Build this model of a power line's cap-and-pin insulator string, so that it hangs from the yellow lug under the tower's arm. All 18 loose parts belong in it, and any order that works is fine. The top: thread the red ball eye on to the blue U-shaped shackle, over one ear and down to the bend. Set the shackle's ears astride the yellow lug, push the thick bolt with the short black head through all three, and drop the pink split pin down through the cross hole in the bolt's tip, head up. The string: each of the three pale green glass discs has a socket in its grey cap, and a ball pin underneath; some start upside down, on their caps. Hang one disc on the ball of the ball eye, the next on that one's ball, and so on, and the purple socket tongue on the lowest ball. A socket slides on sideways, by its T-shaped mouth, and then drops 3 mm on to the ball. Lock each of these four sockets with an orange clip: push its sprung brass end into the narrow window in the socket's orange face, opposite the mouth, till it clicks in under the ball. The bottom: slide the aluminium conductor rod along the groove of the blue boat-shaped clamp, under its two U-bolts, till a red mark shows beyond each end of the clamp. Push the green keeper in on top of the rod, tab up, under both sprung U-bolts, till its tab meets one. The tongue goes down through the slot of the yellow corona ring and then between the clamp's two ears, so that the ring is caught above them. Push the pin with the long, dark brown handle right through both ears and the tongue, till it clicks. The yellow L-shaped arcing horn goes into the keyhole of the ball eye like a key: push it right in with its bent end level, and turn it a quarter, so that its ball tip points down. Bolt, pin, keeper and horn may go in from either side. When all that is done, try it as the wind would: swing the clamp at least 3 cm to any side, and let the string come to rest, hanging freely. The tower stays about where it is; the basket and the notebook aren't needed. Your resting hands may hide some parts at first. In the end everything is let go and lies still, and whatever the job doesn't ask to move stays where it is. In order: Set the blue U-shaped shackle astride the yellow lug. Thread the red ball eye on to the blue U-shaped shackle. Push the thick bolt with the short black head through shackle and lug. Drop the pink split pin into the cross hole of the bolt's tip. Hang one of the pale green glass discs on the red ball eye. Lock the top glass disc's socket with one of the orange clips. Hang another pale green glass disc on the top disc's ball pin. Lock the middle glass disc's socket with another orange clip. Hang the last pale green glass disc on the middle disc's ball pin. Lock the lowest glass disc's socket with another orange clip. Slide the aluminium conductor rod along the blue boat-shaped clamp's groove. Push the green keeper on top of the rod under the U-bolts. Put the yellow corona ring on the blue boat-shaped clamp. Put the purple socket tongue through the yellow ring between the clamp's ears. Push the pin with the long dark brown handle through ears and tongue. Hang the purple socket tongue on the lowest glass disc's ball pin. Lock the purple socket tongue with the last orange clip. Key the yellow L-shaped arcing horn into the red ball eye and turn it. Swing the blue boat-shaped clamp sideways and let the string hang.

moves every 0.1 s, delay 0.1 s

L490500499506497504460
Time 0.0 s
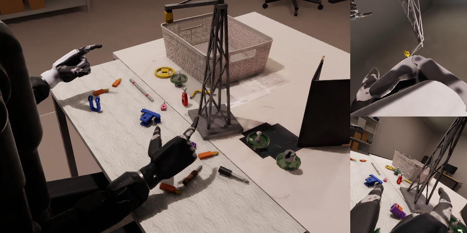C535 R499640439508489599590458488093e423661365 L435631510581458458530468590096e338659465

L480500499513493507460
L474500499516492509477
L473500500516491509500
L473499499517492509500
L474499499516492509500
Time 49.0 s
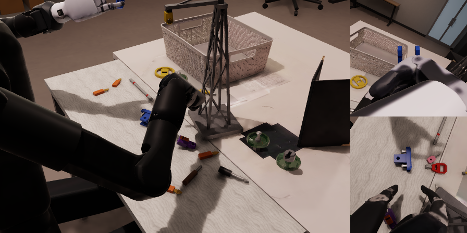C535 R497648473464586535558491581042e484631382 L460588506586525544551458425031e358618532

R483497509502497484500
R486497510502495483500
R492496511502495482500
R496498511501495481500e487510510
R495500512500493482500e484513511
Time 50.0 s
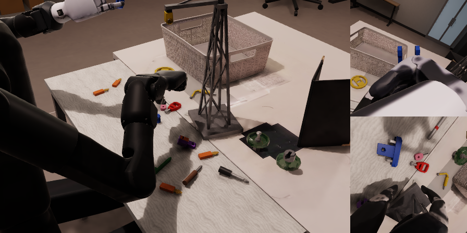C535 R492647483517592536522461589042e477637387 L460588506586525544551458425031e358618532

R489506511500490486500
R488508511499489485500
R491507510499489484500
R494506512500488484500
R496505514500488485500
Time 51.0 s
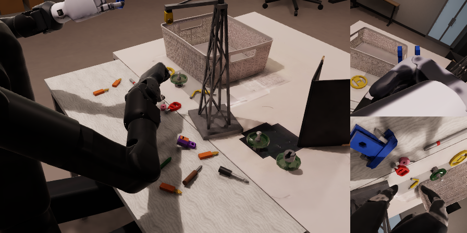C535 R487653497543575551462464585042e480631392 L460588506586525544551458425031e358618532

R509506515497487486500
R509508512495486487500e516470515
R509509509494486487500e516467516
R513506506493486487500
R516503503494489489500
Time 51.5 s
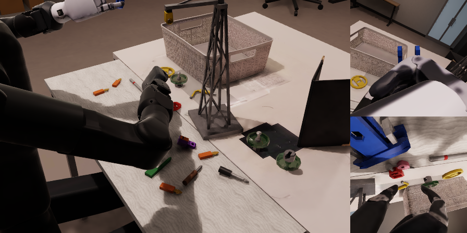C535 R490658502544569557436481574042e486621398 L460588506586525544551458425031e358618532

R512503502495492492500
R508504500495494495500e506478511
R506504499495494496500e506478510
R509500500496494495500
R509499500497495496500
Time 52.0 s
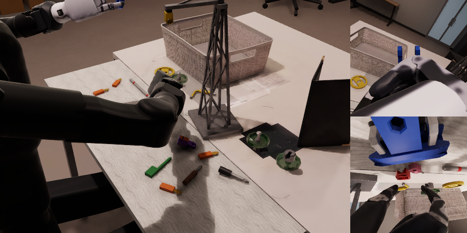C535 R494661501544570556426493567042e488612403 L460588506586525544551458425031e358618532

R506503499496495496500
R503504499496496497500e501486509
R500501501498498499500e501489507
R500497503
R499497503
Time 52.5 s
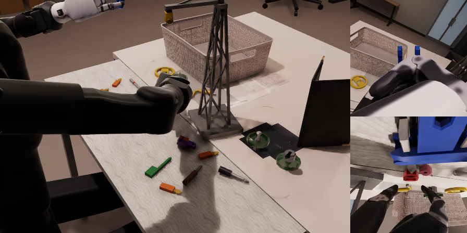C535 R497663500544572554422500563042e489607405 L460588506586525544551458425031e358618532

R498499502
R498499501
hold
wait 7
R502507502
R503512504
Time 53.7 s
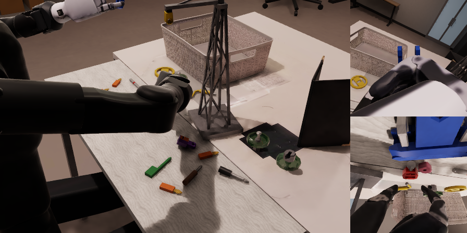C535 R497662500543571555422499563042e488607406 L460588506586525544551458425031e358618532

R502514505
R499515503
R499513502
R499512502
R499508501e496498507
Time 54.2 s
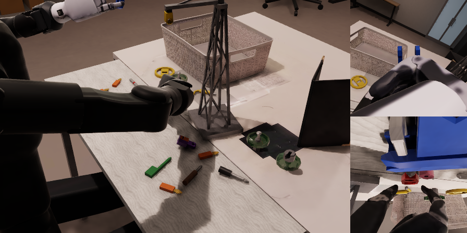C535 R498667502544571555423498563042e485609410 L460588506586525544551458425031e358618532

R498508501e496498507
R501507502
R501503503
R499503502500500499491
R498503501500500499491
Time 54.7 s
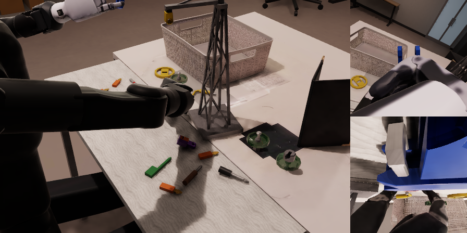C535 R498670503544571555423499563042e484610413 L460588506586525544551458425031e358618532

R498503500500500500489
R499503499499500500492
R499503499499500500486
R499503499499500500489
R500503499500500500493
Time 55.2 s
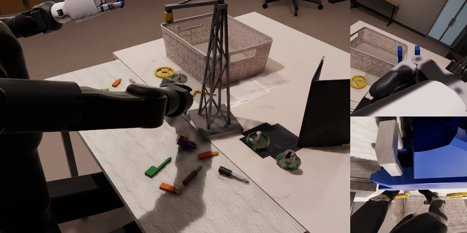C535 R498669503544571555423499563030e483610413 L460588506586525544551458425031e358618532

R500502499500500500494
R499503498499500500494
R499502498499500500504
R501502499
R501502499
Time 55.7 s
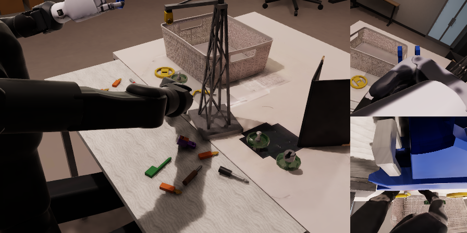C535 R498669503544571555423499564030e483610413 L460588506586525544551458425031e358618532

hold
R499494499
R499487499500500499500
R498482498
R500479498
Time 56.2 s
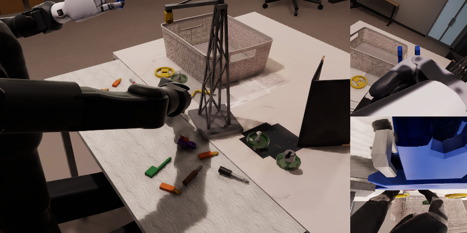C535 R496668502544571555422500563030e485609411 L460588506586525544551458425031e358618532

R501479498
R501479499
R502484500
R503489502e503489501
R503493502e502491503
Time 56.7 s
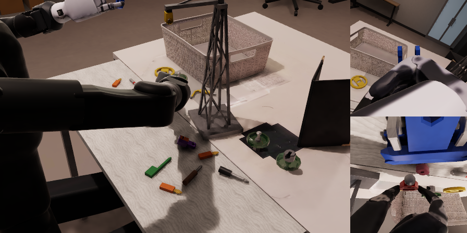C535 R496664501544572554423500563030e488605408 L460588506586525544551458425031e358618532

R502492503
R501491504
R501492504
R501495502
R500497501
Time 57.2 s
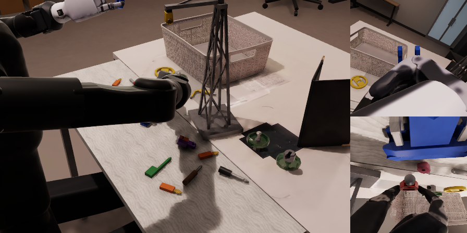C535 R496662501545571554422500563030e489603408 L460588506586525544551458425031e358618532

hold
hold
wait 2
R492491492503498507500 L500512508504506502500
R484482483505496514500 L500524517507513503500
R485477476505495515500 L494532528507512505500
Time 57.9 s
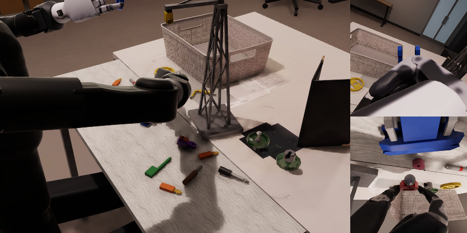C535 R493659500539572558421493561030e490602406 L460589505590523537544462418031e356617532

R490477474504496514500 L489533530506510506500
R493482479503497510500 L488525522504508505500
R493480480503497509500e511486479 L489522509504508505500
R488477479504496510500e511483479 L488522497504510504500
R491476480504496508500 L488522492504510504500
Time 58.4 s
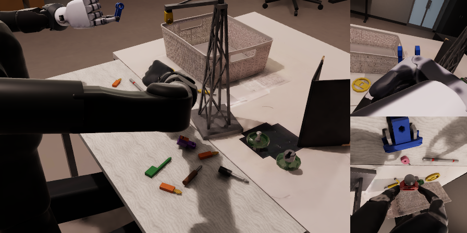C535 R485648491517574565421471554030e496599394 L455600512594526521528473408031e347612532

R492473481505497507500 L490523484504510505500
R491473480505496507500 L491521475504511504500
R490474480504496507500 L492520470504511504500
R491475479504496507500e506484480 L491520468503512505500
R489474478504495507500e506482480 L491520466502513505500
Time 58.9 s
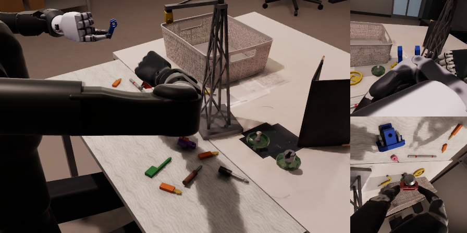C535 R479634481501569573423454544030e500593383 L450611501595532504511482402031e347612531

R490474480504496505500 L492519468502513504500
R490473479504496505500 L500516467502513504500
R489473478505495505500 L508516466501513505500
R490475479504496505500 L511513467501512504500
R490477479503496505500e502484482 L513510466501513504500
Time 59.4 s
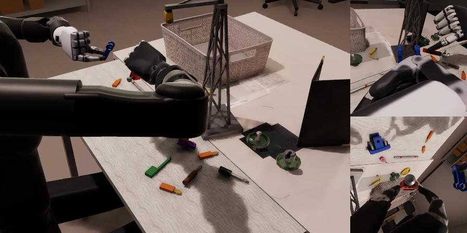C535 R473621472489563577425444535030e502587375 L450619485590540486492485402031e354616532

R489478479503496504500e501483484 L514508468502512504500
R492481482503496502500 L514506471502511503500
R496487489502498501500 L510503481501507501500e525494505
R496491491502499502500 L507502484501506501500e521489506
R493492491502498502500 L506503486503506502500
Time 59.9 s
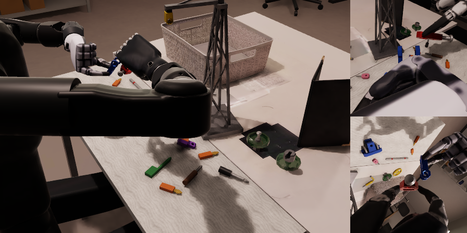C535 R469614465482559579426439528030e502582369 L454623474585545474478486404031e366618533

R493493491501498502500e500492496 L506502487503505502500
R495495493501499502500e500491498 L506502488502504501500
R497496496 L504502491501503501500e512491504
R497500499 L503502492e511488505
R496504500 L503501493501502501500
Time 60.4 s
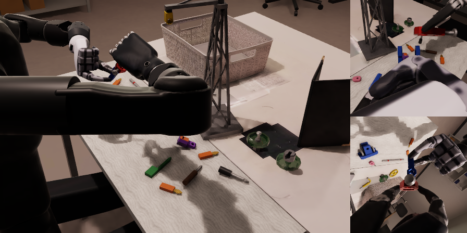C535 R466611462478557579427436526030e502580367 L456624469582548469472488405031e373615534

R495506500 L503501494501503501500
R494508500 L503501493501503501500
R495509500 L503501493
R496507500 L501501495e507492502
R497504500 L501501498e504492503
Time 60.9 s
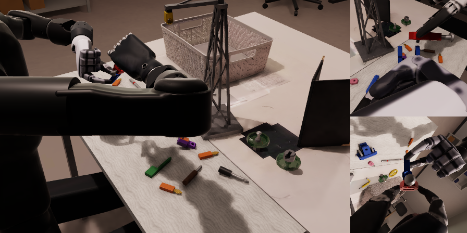C535 R465612462479556580427436525030e502581367 L457624466580550467469489406031e376613535

R498503500
R498503500
R499503500
R499503500
R499502500
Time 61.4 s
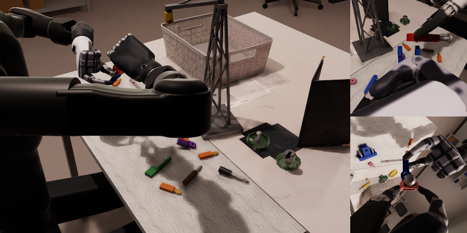C535 R465612462479556580427436525030e502581368 L457624466580550467468489406031e377612536

hold
hold
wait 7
R501501498500501499500
R501502497500502498500
R501501497
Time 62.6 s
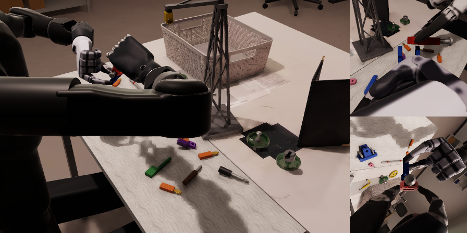C535 R464613462479557580427437526030e502581368 L457624466580550467469489406031e377611536

R502500498
R503500499
R502500500
hold
R502499500
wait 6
R498502501
R496504502
R496506502
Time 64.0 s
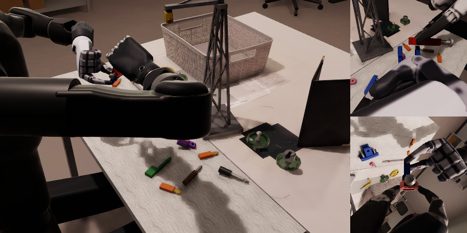C535 R465614462481557580427438527030e502582367 L457624466580550467469489406031e377611536

R494507501
R493507501
R494506501
R495506501
R494506501
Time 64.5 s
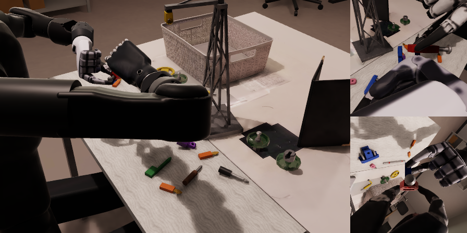C535 R463616462481557580427438527030e502583368 L457624466580550467469489406031e377611536

R495505501
R494506501
R494507501
R494506500
R494506500
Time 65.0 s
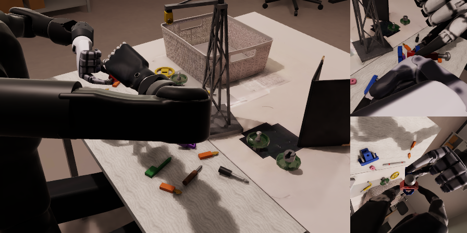C535 R461618463481557580427438527030e502585369 L457624466580550467469489406031e377611536

R494506501
R495505501
R496503501
R498502500
R498502500
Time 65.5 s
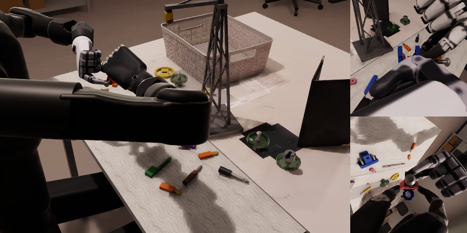C535 R460620463481557580427438527030e502586369 L457624466580550467469489406031e377611536

R498501500
R498501500
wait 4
R500500500500500500515
R500500500500500500515
R500500500500499500506
hold
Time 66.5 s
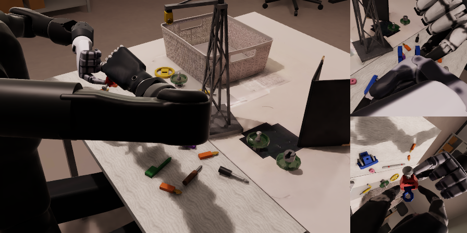C535 R460620463481557580427438527032e502586369 L457624466580550467469489406031e377611536

hold
hold
hold
L500500499500501500490
hold
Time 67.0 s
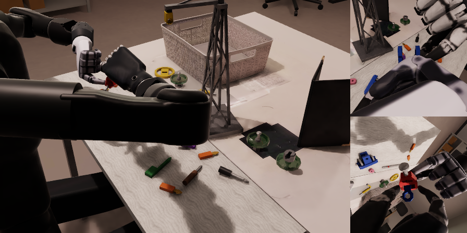C535 R460620463481557580427437526032e502586369 L457624466580550467469489406031e377611536

hold
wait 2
R502493492
R505486484501501499500
R513487474501504496496
R519492468502507493500
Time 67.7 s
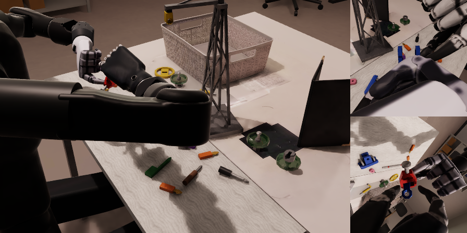C535 R460617458481557580426438526032e502584364 L457624466580550467468489406031e378611536

R519496473501507493500 Le501493502
R523501474500509491500 L513497498502494498490e508494501
R527505473499510488500 L527492496504489495490
R522504477499509491500 L523491495503491495490
R525505479498510489500e491495469 L523488491502491494490
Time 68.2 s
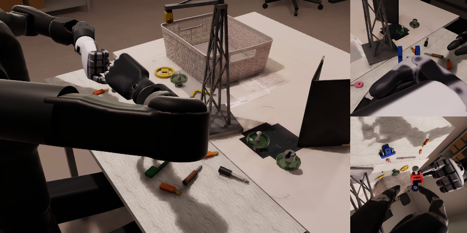C535 R469618446500558582420451534032e500579350 L465623466585548478479493403031e381610536

R528507477497512486500e489495467 L529486494503487493490
R521505483498509491500 L519488494502492495490
R521511485497510492500 L518486494502492495490e517496498
R525517486495512488500 L524483497503487493490e520495497
R525525491495514488500 L526477498502486491490
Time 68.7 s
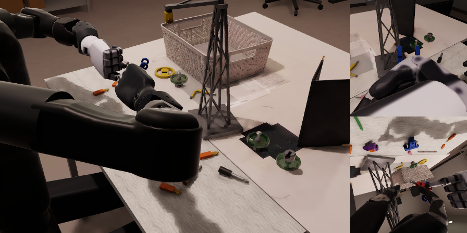C535 R480624439524560576418471549032e497578341 L477618467591541501501499400031e389612534

R523527497496515488500e498520495 L522474496501487491490
R519530502497516490500e500531500 L520474499501486491490
R514532505499517493500 L518471500500486490490
R511530505500518495500 L513471500499488491490e521491496
R509525506501517496500 L510473500499490493490e519486498
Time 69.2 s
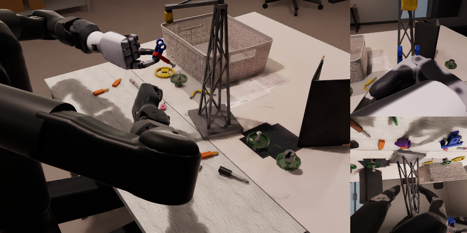C535 R492636439558553561433490573032e496588340 L487606469593527526527498404031e398611532

R509520504502517496500e494545504 L507477499500495496490
R509518502502518496500e490550501 L506481498
R510520497502519499500 L503489499
R511521496502518500500 L502494500e503487503
R517515498503518498500e486541505 Le501488503
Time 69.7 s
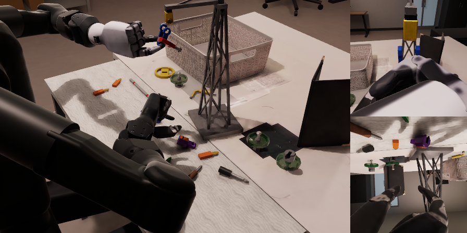C535 R500642440578545544455493589032e494604343 L490599468593524529530497405031e403607532

R522512499503519498500e484543507
R523518496501520500500
R523520496500520500500
R525516497500520498500e485534516
R525514498500519498500e483535517
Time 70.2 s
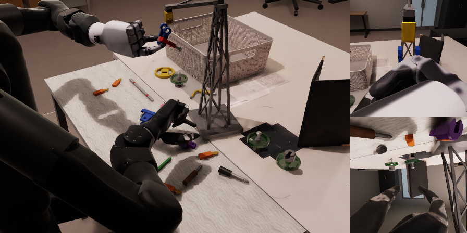C535 R513646439591537516486491599032e489620348 L490599468593524529530498405031e403604532

R520519494499520501500 Le500492502
R517521492499520501500 Le500492502
R514519492499519501500
R512519491499519501500e480529521
R505512496499512501500e481525513
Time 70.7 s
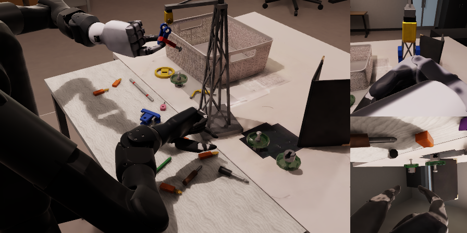C535 R525652434593534484520493598032e483631357 L490599468593524529530498405031e403602532

R499517494499511503500
R499517491498512503500
R501515491498512502500
R500509496499507501500e484516509
R499508497499506501500e482517507
